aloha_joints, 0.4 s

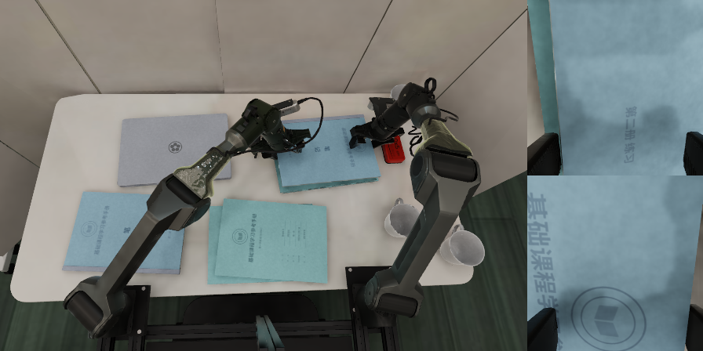R joints -12 128 -97 11 65 -24, 431 -355 49, -1 23 -97, 12 -97 -23, 67. L joints -42 157 -149 -14 72 -46, 404 -123 56, 5 -35 -94, 12 -93 35, 68. Camera -8 1 864, 38 -6 -92, -4 -100 5
[-0.730, 2.735, -2.608, -0.251, 1.249, -0.803, 0.68, -0.208, 2.233, -1.697, 0.196, 1.133, -0.418, 0.67]

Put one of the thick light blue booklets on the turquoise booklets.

[-0.754, 2.665, -2.436, -0.271, 1.108, -0.802, 0.68, -0.189, 2.250, -1.683, 0.217, 1.139, -0.446, 0.67]
